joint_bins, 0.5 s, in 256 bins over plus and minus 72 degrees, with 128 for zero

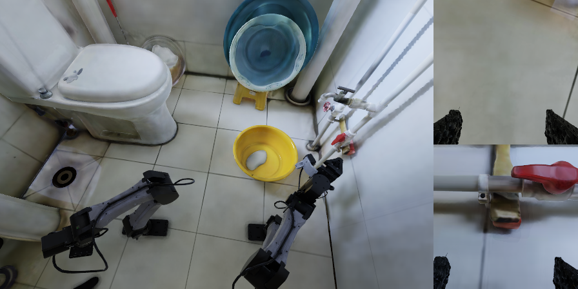R joints -37 38 24 13 9 -90, 224 -491 275, 68 -73 -3, 2 -2 100, 79. L joints 123 45 42 -58 12 17, -78 466 140, -8 49 -87, 98 21 3, 65. Camera -123 -41 972, 52 2 -86, 4 -100 1

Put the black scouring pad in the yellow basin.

128 128 128 128 127 128 216 161 133 121 138 135 140 167
